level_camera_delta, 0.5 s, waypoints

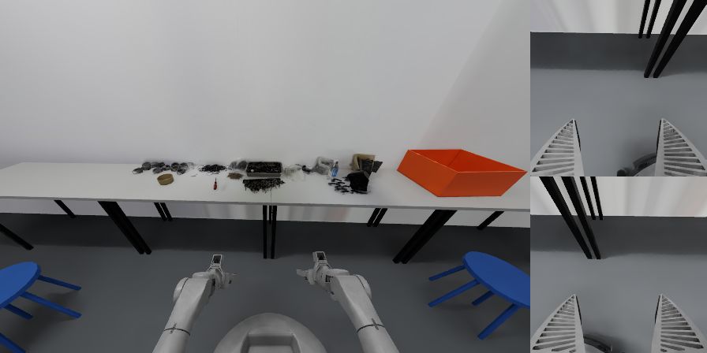R 236 847 394, -3 86 51, 100 3 1, 119. L -212 855 379, -1 87 49, 100 2 0, 119. Base. Camera 671, 0 54 84, 100 0 0

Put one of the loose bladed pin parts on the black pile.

R541399574519502503500
